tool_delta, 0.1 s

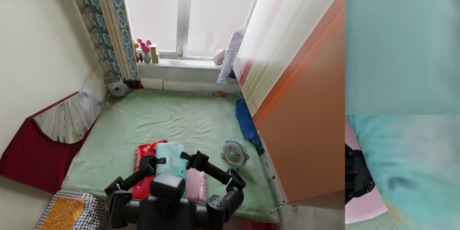R 146 1274 473, -27 95 13, 38 -2 93, 0. L -110 1295 448, 27 96 0, 2 0 -100, 82. Camera 1429, 1 76 65, 100 -1 0

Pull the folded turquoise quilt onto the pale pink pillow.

R497488489505506496500 L555509506499504506500
